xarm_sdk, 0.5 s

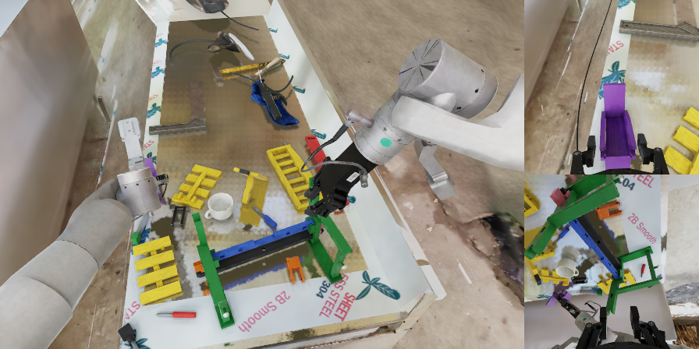R 438 -61 275, 12 43 -89, -97 23 -2, 28. L 735 275 51, 73 15 -66, 21 -98 1, 54. Camera 121 71 694, 68 -10 -73, -15 -99 0
right.set_servo_cartesian([438.5, -61.4, 275.2, -178.5, 26.7, -102.4])
right.set_gripper_position(341)
left.set_servo_cartesian([735.0, 274.7, 50.8, 179.2, -48.5, 12.5])
left.set_gripper_position(650)

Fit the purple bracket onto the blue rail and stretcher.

right.set_servo_cartesian([438.4, -61.4, 275.0, -178.5, 26.7, -102.5])
right.set_gripper_position(350)
left.set_servo_cartesian([736.2, 274.6, 49.1, 179.4, -48.3, 12.3])
left.set_gripper_position(0)
